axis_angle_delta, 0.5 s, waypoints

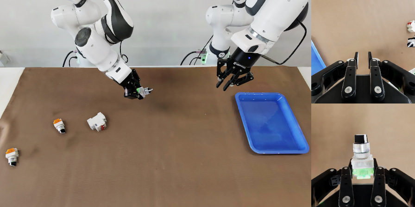R 473 -68 168, -2 50 -87, 99 -11 -9, 38. L 557 231 312, 11 -32 -94, -33 -90 27, 24. Camera 1052 -30 880, -59 3 -80, 3 100 2

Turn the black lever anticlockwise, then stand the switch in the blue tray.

right position: 3.9 8.5 1.4; rotation: 0.93 -0.14 0.35 14.7; gripper: 0.0
left position: -2.1 -5.6 -1.1; rotation: -0.60 -0.28 -0.75 14.3; gripper: 2.4
